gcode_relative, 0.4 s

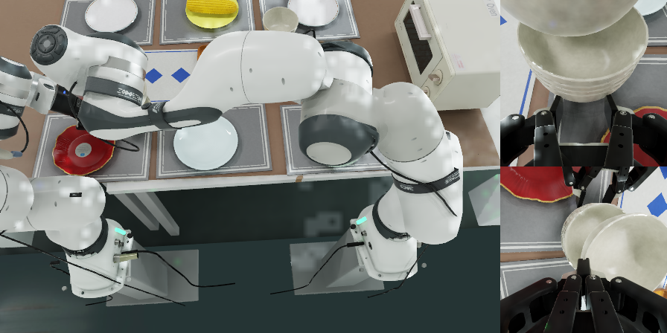R 275 291 163, 28 1 -96, 96 6 28, 3. L 323 359 43, -1 -74 -67, -100 0 1, 47. Camera -257 -12 931, 41 -2 -91, -5 -100 0

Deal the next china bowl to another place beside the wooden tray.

T1 G91 G1 X-0.4 Y-0.3 Z2.7 A-0.1 B-0.1 C-0.1 S0.3
T2 G91 G1 X-0.2 Y-0.1 Z-0.7 A-0.1 B0.3 C0.0 S46.9
